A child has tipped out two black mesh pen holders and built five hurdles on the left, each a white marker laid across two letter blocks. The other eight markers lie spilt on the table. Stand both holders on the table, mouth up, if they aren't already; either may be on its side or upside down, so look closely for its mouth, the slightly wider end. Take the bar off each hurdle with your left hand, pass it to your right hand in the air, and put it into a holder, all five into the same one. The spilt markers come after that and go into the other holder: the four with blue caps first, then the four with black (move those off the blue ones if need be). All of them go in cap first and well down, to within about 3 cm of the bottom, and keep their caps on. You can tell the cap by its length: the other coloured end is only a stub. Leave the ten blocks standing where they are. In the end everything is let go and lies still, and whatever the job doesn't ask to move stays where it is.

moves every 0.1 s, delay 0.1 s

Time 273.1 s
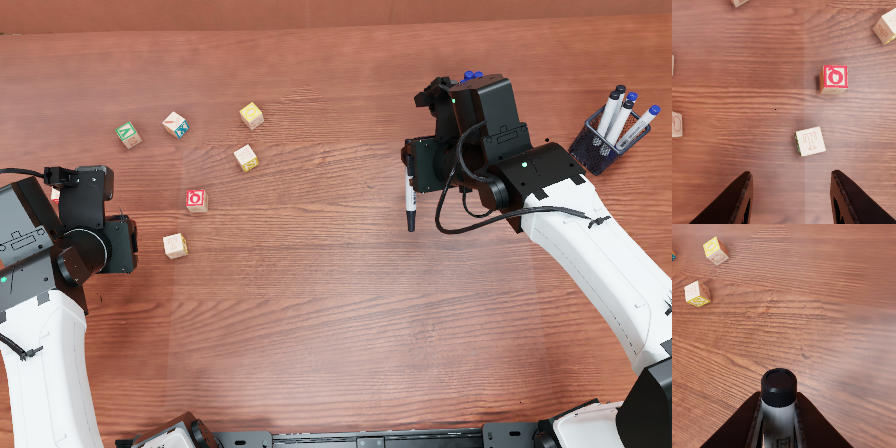C570 R527673346452568556588533536014 L420680314498583556600500504036

R553460532533496502490
R552467533532497498490
R552474534530497496490
R546480532528498493490
R542487532526498491490
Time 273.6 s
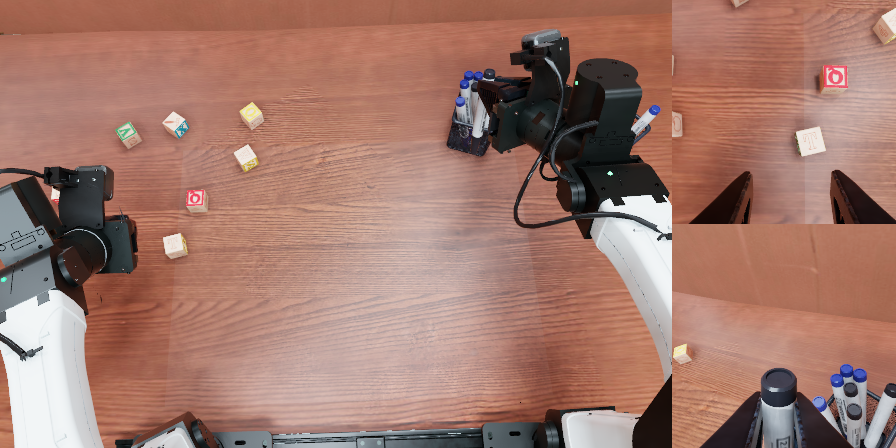C570 R550657362455536582589515543014 L420680314498583556600500504036

R524507527516498492490
R512520523508498494490
R499527520503498496490
R495527520501498497490
R494526518
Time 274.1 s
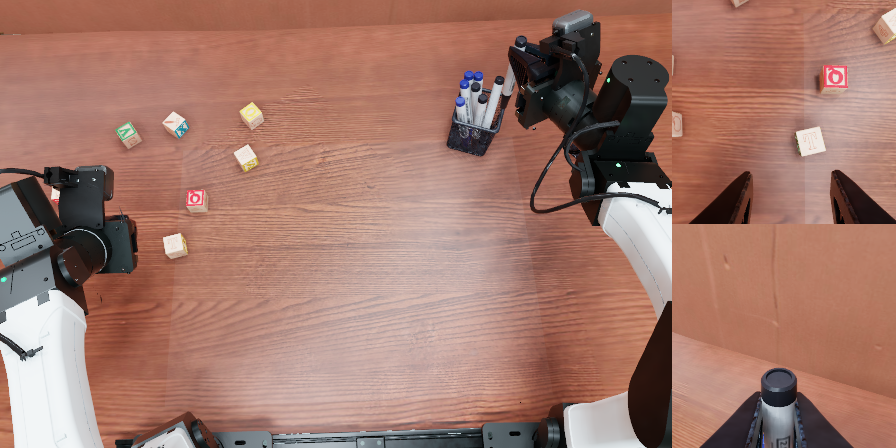C570 R556660373456523587590502544014 L420680314498583556600500504036

R494524516
R494514511
R495506508
R497501506
R498501505
